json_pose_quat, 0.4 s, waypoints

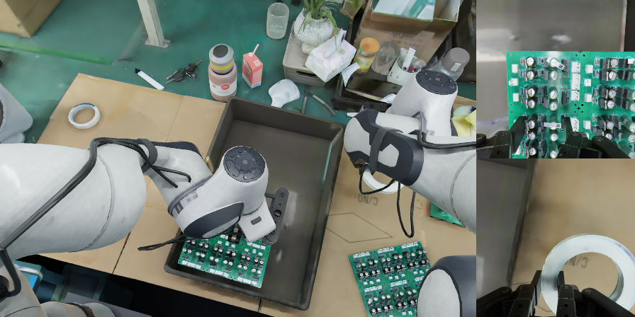R 542 -273 147, 0 0 -100, 19 -98 0, 22. L 328 12 114, -1 1 -100, -100 3 1, 48. Camera 76 -46 974, 45 11 -89, 25 -97 0
{"right": {"position": [0.542, -0.273, 0.147], "rotation": [0.001, -0.995, -0.096, 0.002], "gripper": 0.022}, "left": {"position": [0.328, 0.012, 0.114], "rotation": [0.002, -0.697, 0.717, 0.008], "gripper": 0.048}}

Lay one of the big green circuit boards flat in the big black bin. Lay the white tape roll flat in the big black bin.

{"right": {"position": [0.543, -0.273, 0.147], "rotation": [0.002, -0.995, -0.096, 0.000], "gripper": 0.000}, "left": {"position": [0.324, 0.019, 0.060], "rotation": [-0.001, -0.699, 0.715, 0.001], "gripper": 0.008}}
